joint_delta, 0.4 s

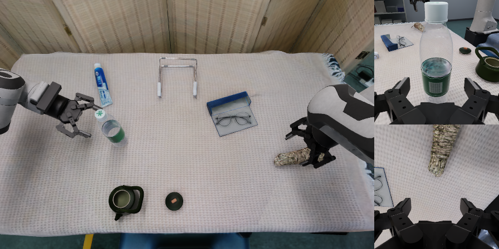R joints -19 1 1 -138 19 127 -10, 435 -337 152, -9 30 -95, -91 -41 -4, 78. L joints 39 39 -14 -101 -37 87 102, 501 308 131, -24 -89 -38, -96 26 0, 85. Camera 190 -19 858, 41 3 -91, 6 -100 0

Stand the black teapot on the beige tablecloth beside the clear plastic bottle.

R528462525445518534486499 L506503504529506473490501
